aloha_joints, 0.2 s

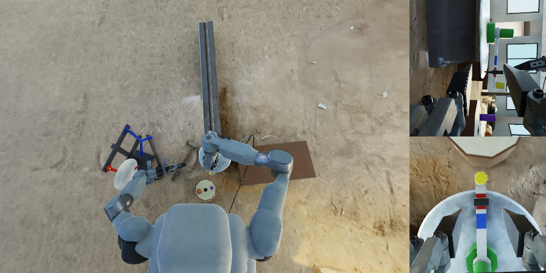R joints 4 65 -65 86 -15 13 -81, 377 -51 214, -19 -2 -98, 23 97 -7, 44. L joints 44 -56 26 -37 -84 34 74, 401 122 151, 29 -95 -7, 0 -7 100, 33. Camera 79 -26 1516, 36 1 -93, 0 -100 -1
[0.769, -0.979, 0.458, -0.653, -1.464, 0.593, 1.294, 0.33, 0.062, 1.141, -1.127, 1.500, -0.264, 0.233, -1.408, 0.44]

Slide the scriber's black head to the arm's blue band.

[0.769, -0.979, 0.458, -0.653, -1.464, 0.593, 1.294, 0.33, 0.061, 1.141, -1.132, 1.502, -0.267, 0.229, -1.404, 0.32]
